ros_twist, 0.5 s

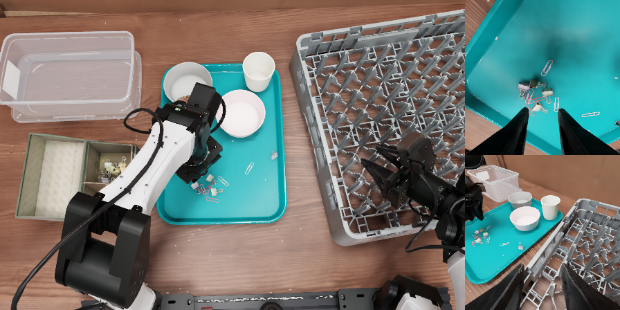R 272 -206 204, 69 60 -40, 65 -76 -2, 39. L 298 134 82, 0 -3 -100, 70 -72 2, 32. Camera 61 61 906, 30 0 -95, -3 -100 -1

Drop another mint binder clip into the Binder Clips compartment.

right_twist: {linear: {x: 0.000, y: 0.000, z: 0.000}, angular: {x: 0.00, y: 0.00, z: 0.00}}
right_gripper: {position: 0.040}
left_twist: {linear: {x: 0.000, y: -0.019, z: -0.060}, angular: {x: 0.01, y: 0.00, z: 0.13}}
left_gripper: {position: 0.032}
